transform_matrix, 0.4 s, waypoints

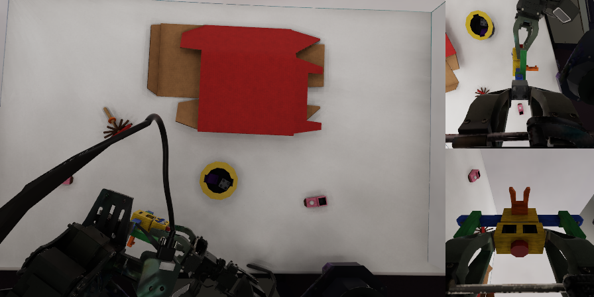R 175 112 168, 58 82 0, 0 0 100, 59. L 197 158 312, -2 1 -100, -93 37 2, 23. Camera 298 -4 854, 7 -1 -100, -1 -100 1
right matrix: -0.817 0.001 0.576 0.175 0.576 0.002 0.817 0.112 0.000 1.000 -0.002 0.168; gripper: 0.059
left matrix: -0.372 -0.928 -0.015 0.197 -0.928 0.371 0.013 0.158 -0.007 0.019 -1.000 0.312; gripper: 0.023

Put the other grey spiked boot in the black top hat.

right gripper: 0.018
left matrix: -0.249 -0.969 0.007 0.266 -0.968 0.249 -0.016 0.116 0.014 -0.010 -1.000 0.312; gripper: 0.000
